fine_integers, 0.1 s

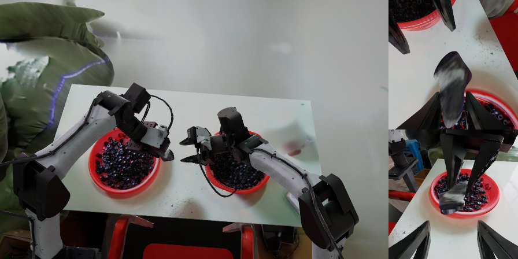R 338 30 154, -15 92 -36, 99 16 -1, 55. L 338 115 147, -21 -52 -83, -94 33 3, 31. Camera 58 -12 909, 43 2 -90, 7 -100 1
33790,2987,15407,-13403,-15586,-9055,5519,33824,11508,14734,15137,-21168,4270,3078

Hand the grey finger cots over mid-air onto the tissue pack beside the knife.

33764,3057,15546,-13343,-15544,-9002,5640,34040,11322,14945,15032,-21250,4412,1820
